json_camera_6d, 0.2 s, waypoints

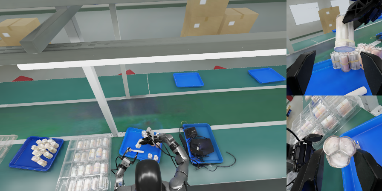R -15 339 957, -93 25 28, 24 -17 96, 35. L -72 400 942, 51 -74 43, 85 49 -18, 60. Camera 1116, -3 -67 -74
{"right": {"position": [-0.015, 0.339, 0.957], "rotation": [-0.289, -0.952, -0.102, 0.238, -0.175, 0.955], "gripper": 0.035}, "left": {"position": [-0.072, 0.400, 0.942], "rotation": [0.080, -0.459, -0.885, 0.854, 0.489, -0.177], "gripper": 0.060}}

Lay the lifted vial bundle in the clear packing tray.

{"right": {"position": [-0.017, 0.336, 0.954], "rotation": [-0.284, -0.952, -0.111, 0.227, -0.180, 0.957], "gripper": 0.020}, "left": {"position": [-0.064, 0.399, 0.938], "rotation": [0.059, -0.448, -0.892, 0.844, 0.499, -0.195], "gripper": 0.060}}
